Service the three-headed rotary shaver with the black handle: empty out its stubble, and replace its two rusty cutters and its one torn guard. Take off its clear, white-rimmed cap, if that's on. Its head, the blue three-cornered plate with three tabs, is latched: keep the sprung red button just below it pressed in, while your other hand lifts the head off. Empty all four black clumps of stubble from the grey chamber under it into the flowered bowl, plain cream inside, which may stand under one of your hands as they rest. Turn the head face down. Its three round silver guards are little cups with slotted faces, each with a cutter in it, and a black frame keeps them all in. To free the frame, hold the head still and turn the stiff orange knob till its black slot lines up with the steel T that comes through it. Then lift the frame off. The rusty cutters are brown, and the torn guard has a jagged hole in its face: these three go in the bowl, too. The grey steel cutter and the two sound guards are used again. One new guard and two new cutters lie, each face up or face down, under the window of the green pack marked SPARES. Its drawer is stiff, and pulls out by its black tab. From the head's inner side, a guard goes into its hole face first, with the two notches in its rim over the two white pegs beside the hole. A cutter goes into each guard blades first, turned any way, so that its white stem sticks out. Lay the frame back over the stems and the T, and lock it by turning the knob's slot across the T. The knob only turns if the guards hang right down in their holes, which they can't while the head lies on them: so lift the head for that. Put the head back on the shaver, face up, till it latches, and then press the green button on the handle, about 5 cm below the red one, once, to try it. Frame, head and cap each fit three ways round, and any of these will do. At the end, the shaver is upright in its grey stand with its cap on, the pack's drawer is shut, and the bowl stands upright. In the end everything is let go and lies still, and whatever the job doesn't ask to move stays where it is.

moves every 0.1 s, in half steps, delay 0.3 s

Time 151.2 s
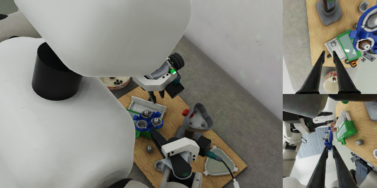C556 R503676347459526588503596473007e503654271 L509689374517597481422501437018e465625382

hold
hold
R501500483e501498483
R499500452e502492453
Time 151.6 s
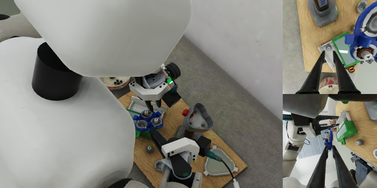C556 R503676347459526588503596473007e503654270 L508693372517596479423500436018e465628380

R499502444e502488447
R499504471e502494472
R500502494
hold
hold
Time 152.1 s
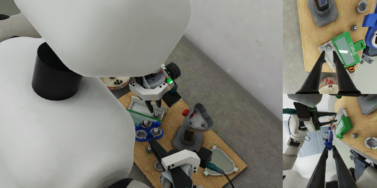C556 R503676340459525588503596473007e503653264 L508693372517596479423500436018e465628380

hold
L500502500
L502504499
L502506499
L501506497
L501506497
L501506497
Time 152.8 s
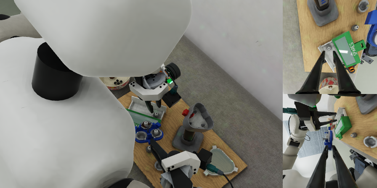C556 R503676339459526588503596473007e503652264 L508693372517596479423500436018e465628380

L501506497
L501504497e511494496
L501504497498502501500e511492496
L505502503
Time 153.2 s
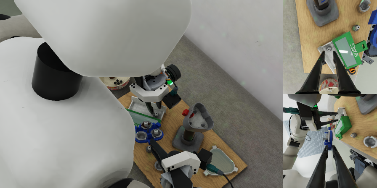C556 R503676339459526588503596473007e503652264 L508695372517596479423500436018e465629379

L504504501
L502504499
L501504497
L501504497
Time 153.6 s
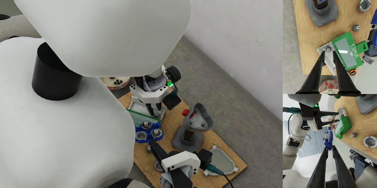C556 R503676339459526588503596473007e503652264 L508696371517596478423499437018e467629378

L501506497
L500506500
L499504498
L501504497
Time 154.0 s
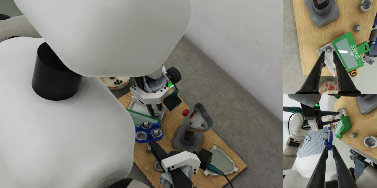C556 R503676339459526588503596473007e503652264 L508696371517596478423499437018e467629377

L502506499e511496494
L502506499e511496494
L505502503
L502502499
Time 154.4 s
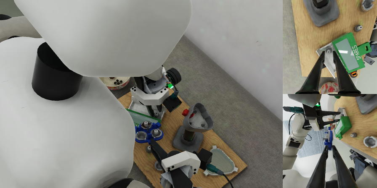C556 R503676339459526588503596473007e503652264 L508698371516596478423499436018e468630377

L500504500
L502504499
L502504499
L499504498
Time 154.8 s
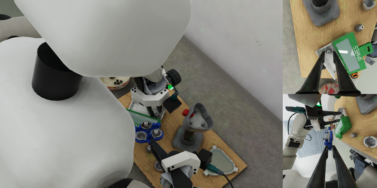C556 R503676339459526588503596473007e503652264 L508699371517596478423499437018e469629376

L499506498
hold
hold
L500500500
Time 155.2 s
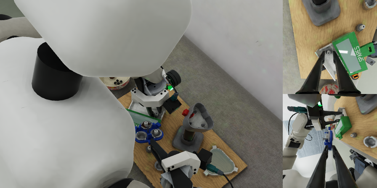C556 R503676339459526588503596473007e503652264 L508700371517596478423499437018e470630375

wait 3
L500498500
L499494503
L499496504
L504498505
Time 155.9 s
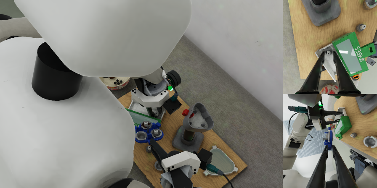C556 R503676339459526588503596473007e503652264 L508700371517596478423499437018e470630374

L503498501499500498483
L502498499500500500483
L500500500500500500486
L499500503502498499490
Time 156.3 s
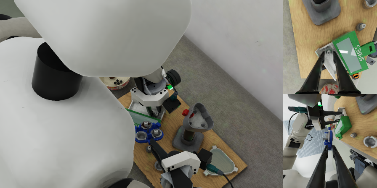C556 R503676339459526588503596473007e503652264 L508699371517596478423499437016e469630375

L499500503500500500493
L498500501501500502493
L500500500500500500493
L500486500
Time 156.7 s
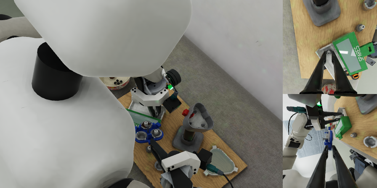C556 R503676339459526588503596473007e503652264 L508699371517596478423499437009e469630375

L500474500
L505466503
L505466503
L505478503
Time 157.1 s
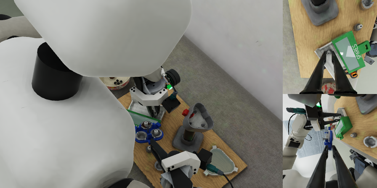C556 R503676339459526588503596473007e503652264 L508698371516596478422498437009e469629377

L505492503
L503496501
L503496501e506490500
L503496501
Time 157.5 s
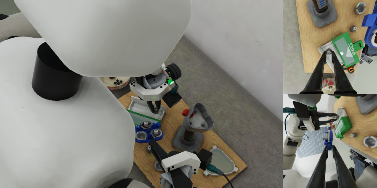C556 R503676339459526588503596473007e503652264 L508693371516596478422499437009e467625380

L504498501
L504498501
hold
hold
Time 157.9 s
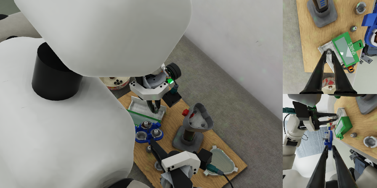C556 R503676339459526588503596473007e503652264 L508693371517596478423499437009e468624380

hold
L501466491495504497493
L500434481489510497493
L497428476487512493493
L492438473487512493493
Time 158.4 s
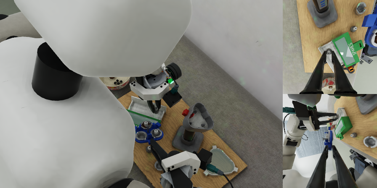C556 R503676339459526588503596473007e503652264 L508691371517596477422498437009e468623381

L482438464486512494493
L475434455483514493493
L478446457486512494493
L481458460490510495493
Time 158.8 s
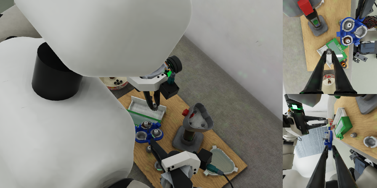C556 R503676339459526588503596473007e503652264 L506678365517592466417495445009e464616387

L485474467492506496493
L490486476495504497493
L491490480495504497493
L496492487
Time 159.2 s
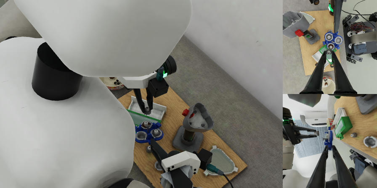C556 R503676339459526588503596473007e503652264 L501669356517588456412493453009e460611390

L496498487497502499493
L495500483
L492502482498504501493
L493502485
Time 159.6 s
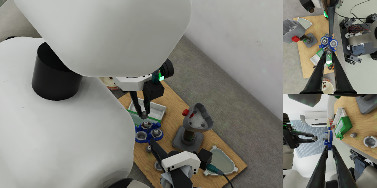C556 R503676339459526588503596473007e503652264 L500667352517586453411493455009e459611391

L493504485497502499493
L494506487
L494508489
L497508490498502501493
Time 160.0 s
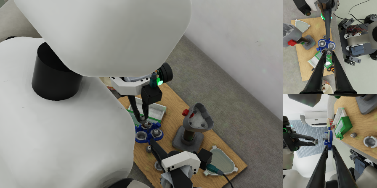C556 R503676339459526588503596473007e503652264 L499667349516586451410493456009e460612390

L498506492
L498506494
L499504496
L499506496
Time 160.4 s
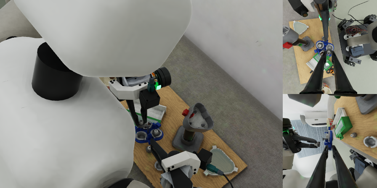C556 R503676339459526588503596473007e503652264 L498668347516585450410492457009e460613390

L499506498
L499506498
L499506498
L499506498
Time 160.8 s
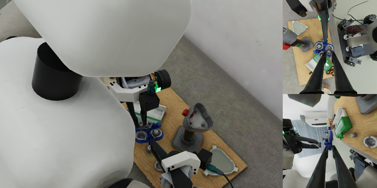C556 R503676339459526588503596473007e503652264 L498670346516585450410492458009e461614389

L499506498
L499506498
L499506498
L499506498
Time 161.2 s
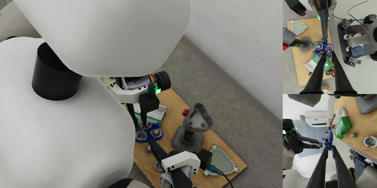C556 R503676339459526588503596473007e503652264 L498671346516585450410492458009e461614389

L499506498
L501506497
L501506497
L499506498
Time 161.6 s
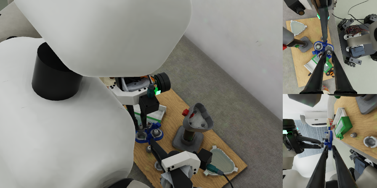C556 R503676339459526588503596473007e503652264 L498671346516585450410492458009e461615389

L499504498
hold
hold
hold
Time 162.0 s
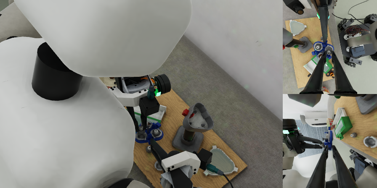C556 R503676339459526588503596473007e503652264 L498672345516585450410492458009e461616389

L499502498
L499504498
L499506498503500501493
L499506498
L499504498
L499504498
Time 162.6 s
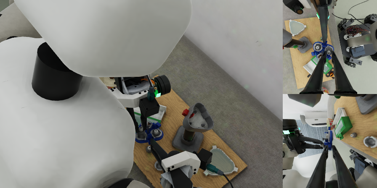C556 R503676339459526588503596473007e503652264 L498673345516586451410492457009e462616388

L499506498503500501493
L499506498
L499504498
L499506498
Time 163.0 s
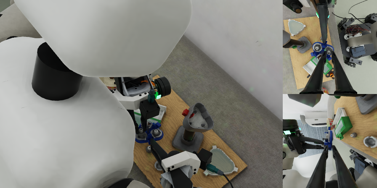C556 R503676339459526588503596473007e503652264 L498674345516586451410492457009e462617388

L499506498
L499506498
hold
L500500500
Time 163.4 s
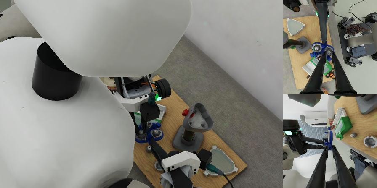C556 R503676339459526588503596473007e503652264 L498675344515586452410492457009e463617387

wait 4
L499496503
L499496503499500498493
hold
L501502502499500496493
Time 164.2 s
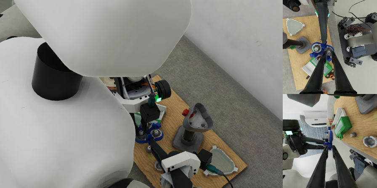C556 R503676339459526588503596473007e503652264 L498675344515586452410492457009e463617387

L501504502499498496493
L498506501
L499506498
L499506498
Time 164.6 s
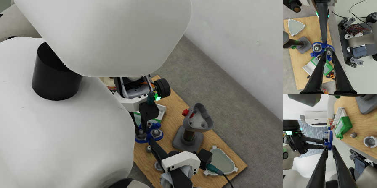C556 R503676339459526588503596473007e503652264 L498675345517586452410494457009e462617388

L499504498
L499504498
L501506497
L501506497
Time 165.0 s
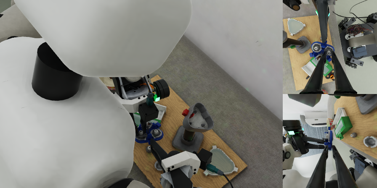C556 R503676339459526588503596473007e503652264 L498676344517586452410494457009e462618387

L499506498
hold
hold
hold
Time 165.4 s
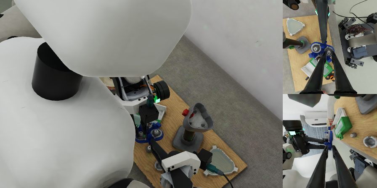C556 R503676339459526588503596473007e503652264 L498677344517586451410494457009e462619387

hold
L500500500500500500514
L500500500500500500507
hold
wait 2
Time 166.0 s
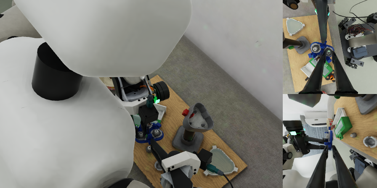C556 R503676339459526588503596473007e503652264 L498677344517586451410494457014e462619387

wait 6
L500482506
L499464511
L500474506
L498492501
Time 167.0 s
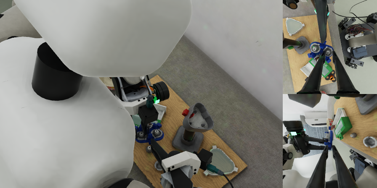C556 R503676339459526588503596473007e503652264 L498677344517586451410493457014e462618387

hold
hold
L493486498504510501500e503488503
L481454500517524501500e509458508
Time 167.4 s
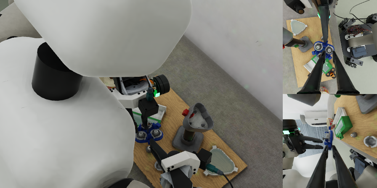C556 R503676339459526587503596473007e503652264 L498673345518586452410494456014e461615389

L470434505528534502500e509436510
L473446508525528500500e506444505
L487476504511512501500e503474501
L496496501
hold
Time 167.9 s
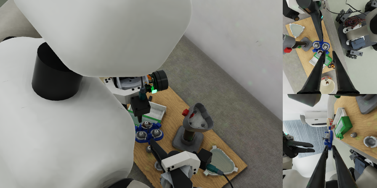C556 R503676339459526588503596473007e503652264 L494664346510592461404498471014e462608390

hold
hold
hold
L503508503502502499500e504502499
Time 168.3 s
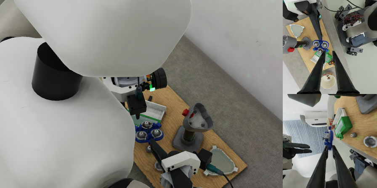C556 R503676339459526588503596473007e503652264 L493662346509593463403499474014e463605390

L517524515506504498500e512510492
L531542526508508499500e521518487
L534552533509510503500e524524484
L527548531511508503500e522522483
L515532520507506502500e513514489
L504514507e505506494
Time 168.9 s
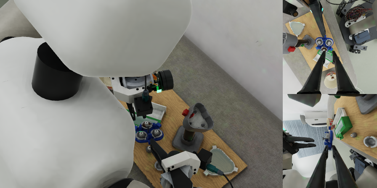C556 R503676339459526588503596473007e503652264 L499669351507595468402500479014e466608388

L500504500
hold
hold
hold
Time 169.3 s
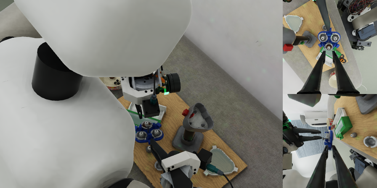C556 R503676339459526588503596473007e503652264 L501673354506596471402500482014e468610386

L499510498501502502500
L501518496499504503500
L503520495499504503500
L501518496
L499516496
L501516496e513498489
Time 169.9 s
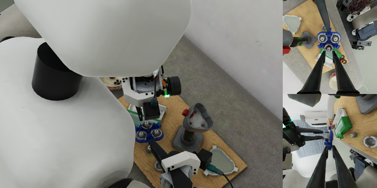C556 R503676339459526588503596473007e503652264 L502675354504596471401499483014e469611385

L501512496e514494491
L503502501502500499486
L503500501500500500486
L503500501500500500493
